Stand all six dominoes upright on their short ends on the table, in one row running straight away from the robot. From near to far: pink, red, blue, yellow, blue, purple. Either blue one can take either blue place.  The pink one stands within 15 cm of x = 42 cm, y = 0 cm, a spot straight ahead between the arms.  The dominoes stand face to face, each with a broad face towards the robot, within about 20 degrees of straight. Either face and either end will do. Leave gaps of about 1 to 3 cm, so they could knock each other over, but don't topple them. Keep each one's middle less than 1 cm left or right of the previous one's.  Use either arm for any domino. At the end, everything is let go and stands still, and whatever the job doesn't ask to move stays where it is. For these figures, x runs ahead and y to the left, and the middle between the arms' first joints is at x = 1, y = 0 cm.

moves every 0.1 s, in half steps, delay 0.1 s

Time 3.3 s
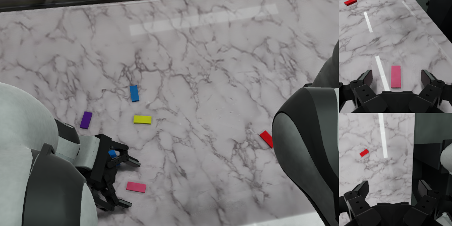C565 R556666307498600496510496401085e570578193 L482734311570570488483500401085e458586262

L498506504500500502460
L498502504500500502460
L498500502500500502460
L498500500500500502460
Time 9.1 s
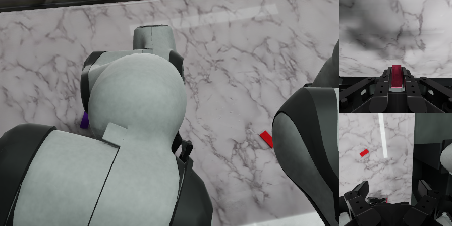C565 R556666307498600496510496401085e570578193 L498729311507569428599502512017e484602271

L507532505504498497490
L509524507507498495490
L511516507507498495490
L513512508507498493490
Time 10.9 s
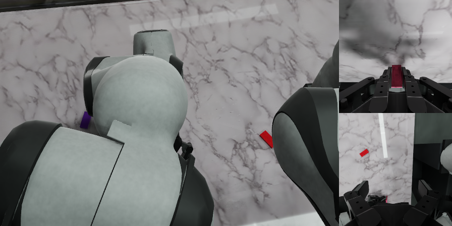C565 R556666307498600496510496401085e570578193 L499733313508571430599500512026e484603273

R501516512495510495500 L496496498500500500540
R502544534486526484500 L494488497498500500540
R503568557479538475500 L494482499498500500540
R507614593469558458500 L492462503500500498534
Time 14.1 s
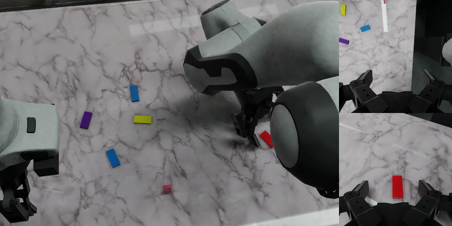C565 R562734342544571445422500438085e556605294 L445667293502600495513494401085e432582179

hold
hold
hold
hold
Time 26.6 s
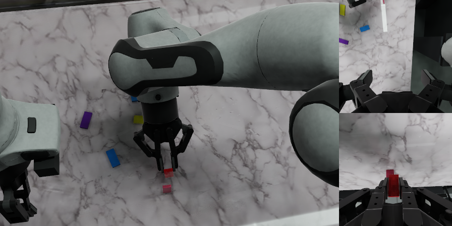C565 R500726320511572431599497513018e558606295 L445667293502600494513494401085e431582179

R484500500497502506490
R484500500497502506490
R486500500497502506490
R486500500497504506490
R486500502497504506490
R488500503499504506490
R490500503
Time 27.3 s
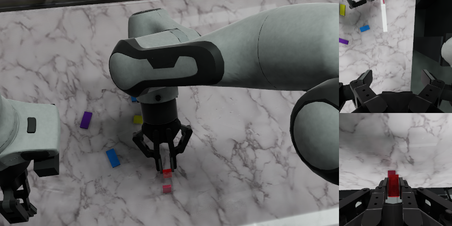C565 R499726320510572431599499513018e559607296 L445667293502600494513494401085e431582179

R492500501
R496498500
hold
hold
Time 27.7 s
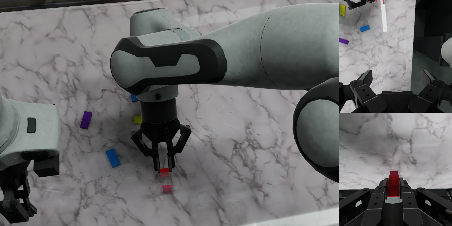C565 R498726320508571430599500512018e560607296 L445667293502600494513494401085e431582179

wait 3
R502514498
R502528496
R503538494
R507544493
R509540493
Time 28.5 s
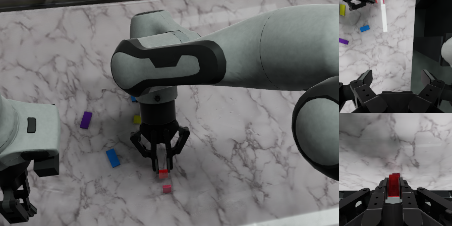C565 R497728320506571430599502511018e560609297 L445667293502600494513494401085e431582179

R511534495
R510524497503496494490
R512516499503494494490
R512510501503494494490
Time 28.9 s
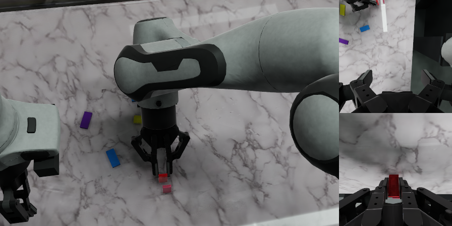C565 R497732319505570429600503510018e560611298 L445667293502600494513494401085e431582179

R512508503505494495490
R512508503505494495490
R512508503505494495490
R512508503505494495490
R509506505505496495490
R509506505502496496490
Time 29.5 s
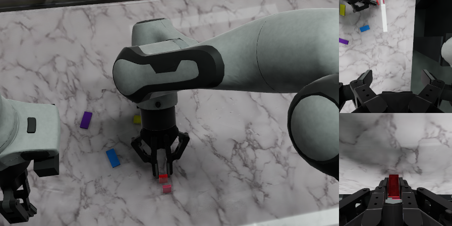C565 R497732318507571430599502511018e559611298 L445667293502600494513494401085e431582179

R511506505
R508504503502498496540
R504500502502498496540
R502500502502498496540
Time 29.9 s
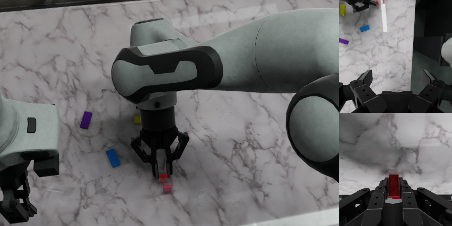C565 R497732318507571430599501512026e559611298 L445667293502600494513494401085e431582179

R498496502502498498540
R500490504502500498540
R501484508502500498540
R502464514502500498532 L503504506500504498500
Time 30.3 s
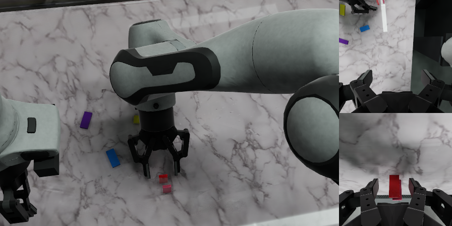C565 R497732318508571430599501512062e558610298 L445667293502600494513494401085e431582179

R504446517502502496523 L506508515498508498500
R516412516507508491515 L515522540494520497500
R529384514510516485506 L524536565491530495500
R554358500519534472500 L537556609487546492500
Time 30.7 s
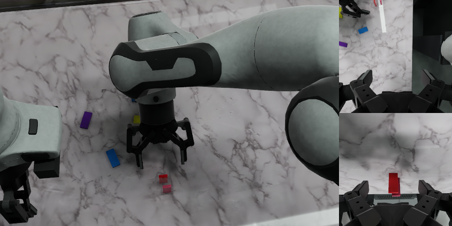C565 R497726323508574433599498511085e559605294 L447669294503600492504492400085e432580185

R581344483528548465500 L547572645483558492500
R613340461537566456500 L551588677479572489500
R638344444546580451500 L553598698477580491500
R655354430554594450500 L551608716477584489500
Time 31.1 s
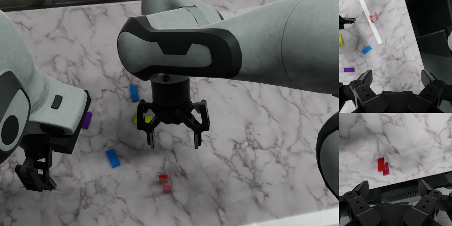C565 R506708325506581441598484488085e560591280 L455676307510598484475487404085e436574205

R667362419559602449500 L549614727479588489500
R673370416560610453500 L547628729479592489500
R675370420563616459500 L544646721475594489500
R664374427564614467500 L546672705471594486500
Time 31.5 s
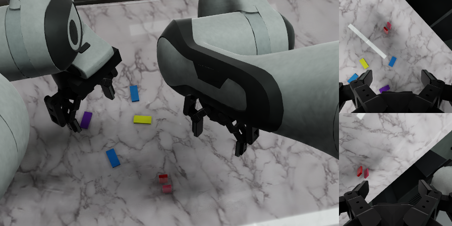C565 R527689318502591459575472440085e558574245 L466685336515595475435490425085e460577242

R651378434561608475500 L544690689468588484500
R603418446546576483500 L527658642475564489500
R577444449535562490500 L529640641484556486500
R560466455527556495500 L540614638490554481500
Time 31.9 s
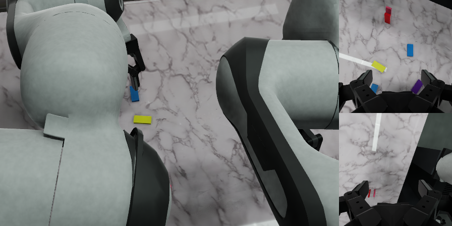C565 R549669312500599486534487407085e549576206 L472713358511589455409491459085e473605277

R546480465520548498500 L539602611492546481500
R539486474516540502500 L531608590494536485500
R524496481510528503500 L523600563497526492500
R512502485508520503500 L515588540496518498500
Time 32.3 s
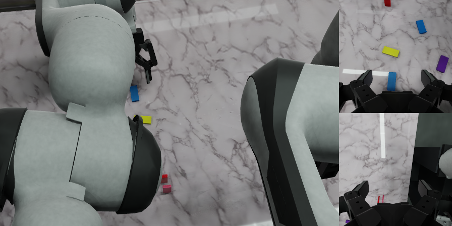C565 R555665309500600494518494402085e545580195 L477724369512586450403499476085e471624289

R503508488504514502500 L513562526498512500500
R499510490502512502500 L510540519500508502500
R499512492502510502500 L508524515502506504500
R499512492502510504500 L507514511
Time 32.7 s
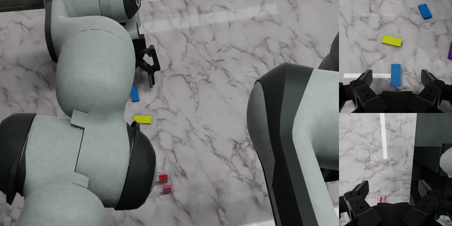C565 R556664308500600496514496401085e544582192 L478733372511585449402501481085e469636293

R501510494502508502500 L505510509
R501506494 L505512507
L503512504
L504514502
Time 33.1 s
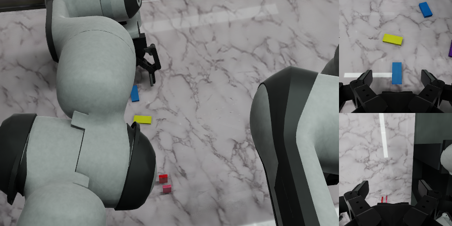C565 R556666307498600496510497401085e543582191 L478733372511586449402502482085e469638293

L502514502
L502510502
L500506502
hold
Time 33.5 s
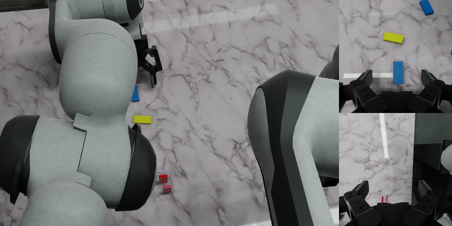C565 R556666307499600497510497401085e542583191 L479735373510585449401501483085e469639293

L496496502
L496496500
L496496500
L496498498
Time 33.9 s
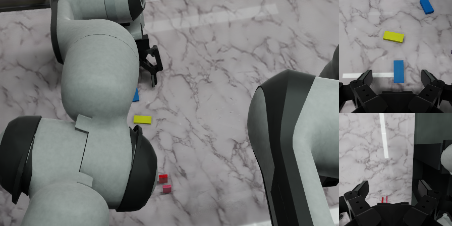C565 R556666307499600497510497401085e542583191 L479735373509586449401500483085e469640293

hold
hold
hold
hold
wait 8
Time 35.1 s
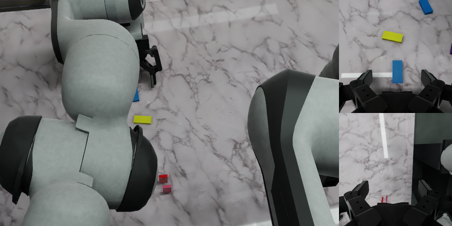C565 R556666307499600497510497401085e542583191 L478735373508586449401499483085e469640293

hold
hold
hold
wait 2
L500500500500500498460
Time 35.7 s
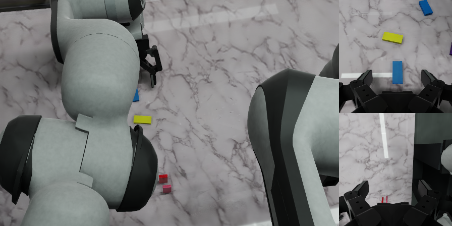C565 R556666307499600497510497401085e542583191 L478734373508586449401499483085e469640293

L500500500500500498460
L502500502500500498460
L502500502500500498460
L502500502500500498460
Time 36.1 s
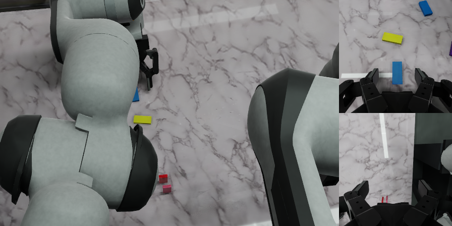C565 R556666307499600497510497401085e543583191 L478734372508585449402499483055e469639293

L502500502500500498460
L502500502500500498460
L502500502500500498463
L502500502500500498472
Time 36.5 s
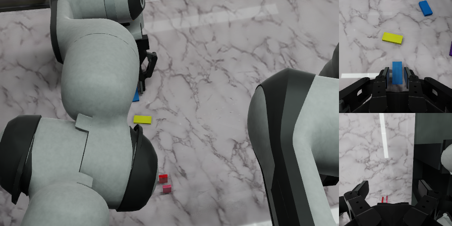C565 R556666307499600497510497401085e543583191 L478734372508585449402499483023e469639293

L502500502500500498481
L502502502500500498483
L500500502500500498483
L500500502500500500483
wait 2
L502494502
L500488500
L503468494497490506490
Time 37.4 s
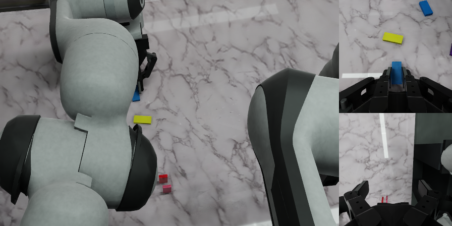C565 R556666307499600497510497401085e543583191 L478734373509586449402500483017e469639293

L503448488495480511490
L509426473487460525490
L513408461482442536490
L517412446476424551490
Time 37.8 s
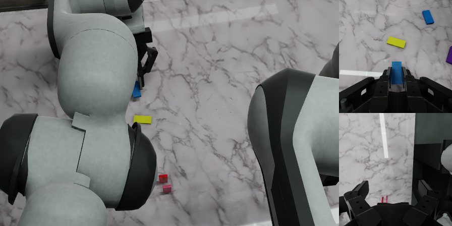C565 R556666307499600497510497401085e543583191 L479726372510584447405491469017e470635292

L522420434470410563490
L527442425467400573490
L528462419464394580490
L528480417463392586490
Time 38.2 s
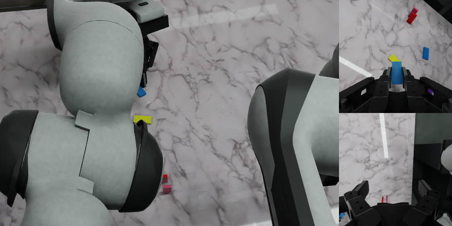C565 R556666307499600497510497401085e543583191 L483715364509579440438457435017e472630290

L526488415463390590490
L526494417464392596490
L526494417464394598490
L526492417464396602490
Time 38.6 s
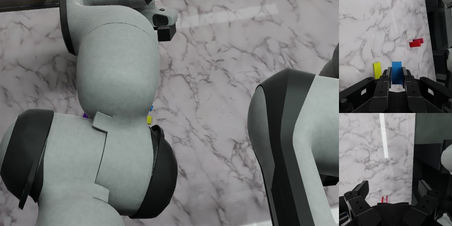C565 R556666307499600497510497401085e543583191 L487714353509571431504430429017e477628288

L526490419463400604490
L526492419463402608490
L526494419465406611490
L526504420467412609490
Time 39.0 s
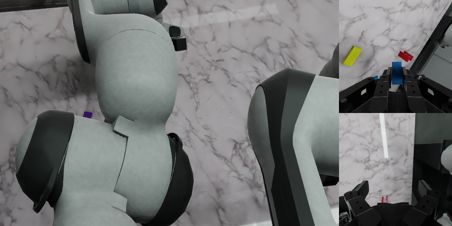C565 R556666307499600497510497401085e543583191 L492714342510562422569440460017e483627286

L526512420467418607490
L523526426470432595490
L518536432474442583490
L510544447480458564490
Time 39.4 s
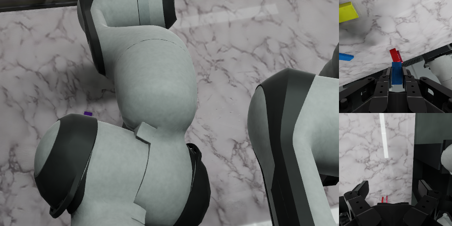C565 R556666307499600497510497401085e543583191 L496717332510555417597478497017e488627284

L505550456486468549490
L502544470492478533490
L498540480497486524490
L497532492500490516490
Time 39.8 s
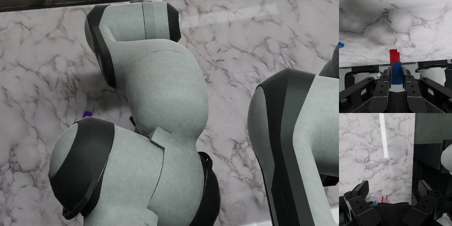C565 R556666307499600496510497401085e543583191 L497723326510550414599495509017e491629283

L498526498503494512490
L498520502505494509490
L500518504505496509490
L500514504505496509490
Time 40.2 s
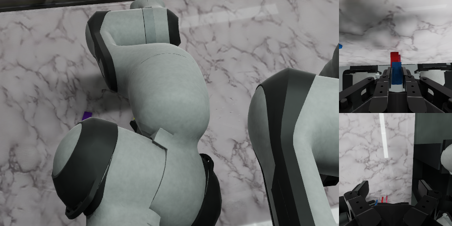C565 R556666307499600497510497401085e543583191 L497724325511549414599497510017e491630283

L500514504505496509490
L500514504505496509490
L500514504505496507490
L500512502503498506490
L498508500
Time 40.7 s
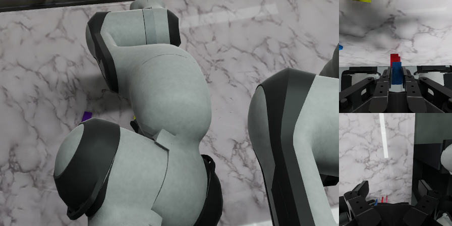C565 R556666307499600497510497401085e543583191 L497725325511551414599499512017e492630283

L498506500
hold
hold
hold
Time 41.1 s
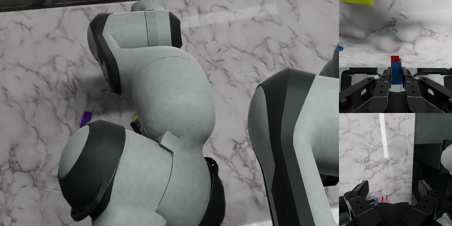C565 R556666307499600497510497401085e543583191 L497726325510551415599501512017e493630283

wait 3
L502510500
L500522498
L500530498
L500534496
L502530496
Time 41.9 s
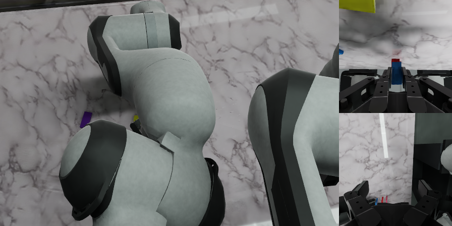C565 R556666307499600497510497401085e543583191 L496729325510552415599501512017e493631283

L504524498
L504514500
L504508502
L504504502
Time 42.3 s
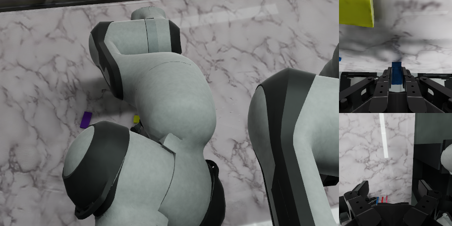C565 R556666307499600497510497401085e543583191 L496732325510551415599502512017e493633283

L504504502
L504504502
L504504502
L504504502
L504504502
L502502502500500496540
L500500502500500496540
L500500500500500496540
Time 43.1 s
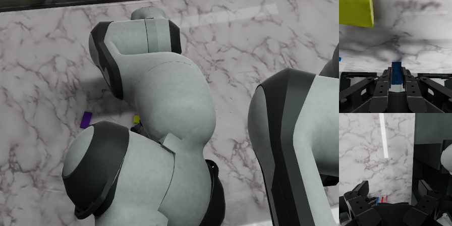C565 R556666307499600496510497401085e543583191 L497732325510552415599501512026e493633283

L498496500500500498540
L496488502500500498540
L498480504500502498540
L497462510500502498534
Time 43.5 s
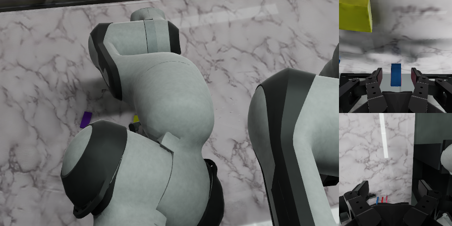C565 R556666307499600496510497401085e543583191 L497733325511552415599501513060e493633284

L496442518500502496525
L491418527506504487516
L484398532509508479508
L476396535521516460500
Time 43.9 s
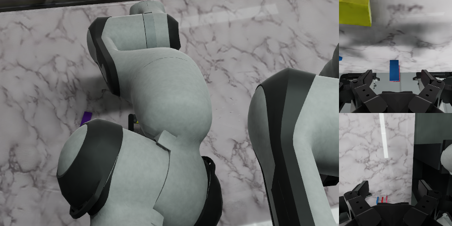C565 R556666307499600496510497401085e543583191 L497729328512554417599497512085e491630284

L467400536529522445500
L461422536543530429500
L458444531554536418500
L459464523565542411500
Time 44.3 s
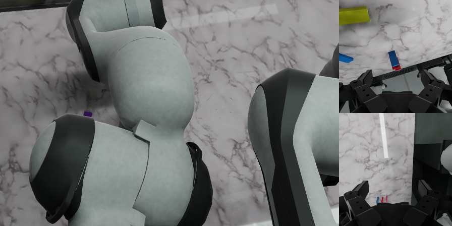C565 R556666307499600496510497401085e543583191 L493717339521566428593463494085e485619282

L464474516571548408500
L471480511578552407500
L475480509583554409500
L477484509589556414500
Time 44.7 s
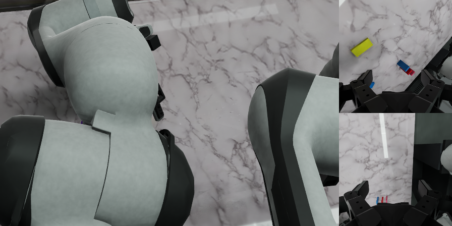C565 R556666307499600496510497401085e543583191 L486716346538577448562438453085e478607278

L478488512594558419500
L480502512597558427500
L484514512600558435500
L491534507593550447500
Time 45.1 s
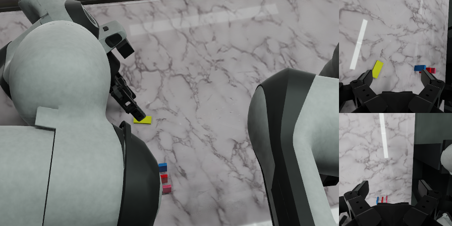C565 R556666307499600496510497401085e543583191 L482718352557578474520456413085e470599274

L498550504584544456500
L506558499566534470500
L512562499551526478500
L514558500534520488500
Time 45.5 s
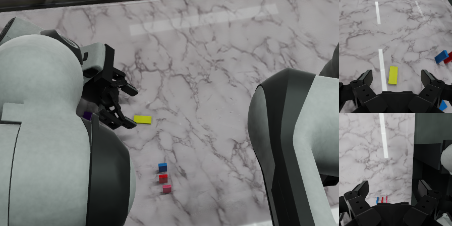C565 R556666307499600496510497401085e543583191 L481725354568573489499486401085e465599275

L514552500523514493500
L510538499515510496500
L508524501510506497500
L504512502506504497500
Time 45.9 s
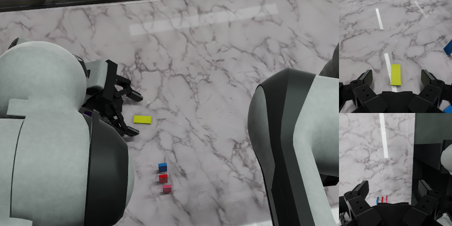C565 R556666307499600496510497401085e543583191 L483733353570571493493498400085e464602278

L502504502504504498500
hold
hold
hold
hold
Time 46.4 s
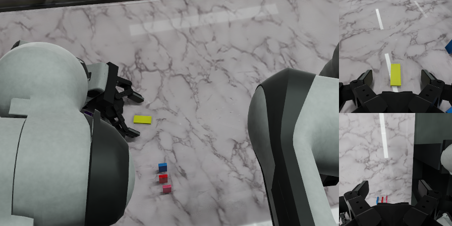C565 R556666307499600496510497401085e543583191 L483734353570571494492498400085e464603278

hold
hold
hold
L500502500500500500460
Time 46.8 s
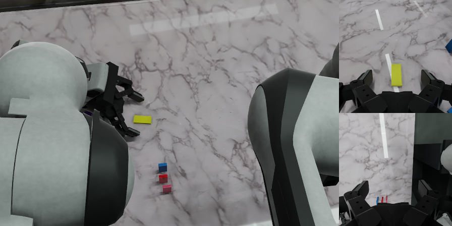C565 R556666307499600496510497401085e543583191 L483734354570571494491500400085e464603278

L500502500500500500460
L500502500500500500460
L500502500500500500460
L500500500500500500460
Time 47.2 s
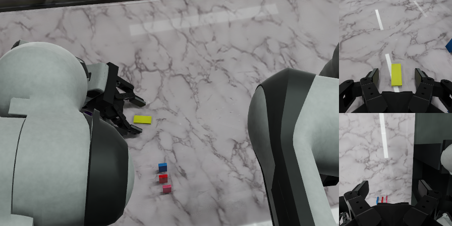C565 R556666307499600496510497401085e543583191 L483734354570571494491500400054e464603278

L500500500500500500460
L500500500500500500460
L500500500500500500463
L500500500500500500472
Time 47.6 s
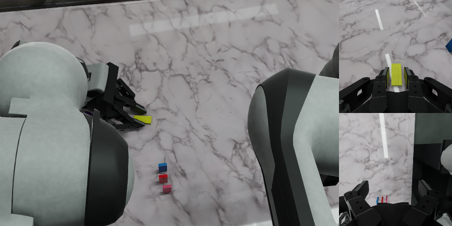C565 R556666307499600496510497401085e543583191 L483734354570571494491500400023e464603279

L500500500500500500481
L500500500500500500483
L500500500500500500483
L500494500500498500483
L500488498
L502466496490494503490
L505444493483490508490
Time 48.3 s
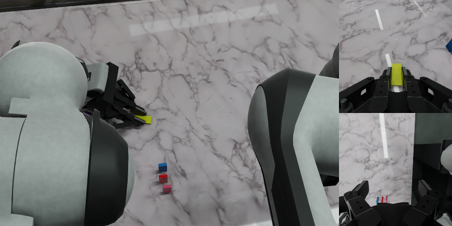C565 R556666307499600496510497401085e543583191 L483734354570571494492499400017e464603278

L510418485464480518490
L515398476447472526490
L520396466429460536490
L523402456418450545490
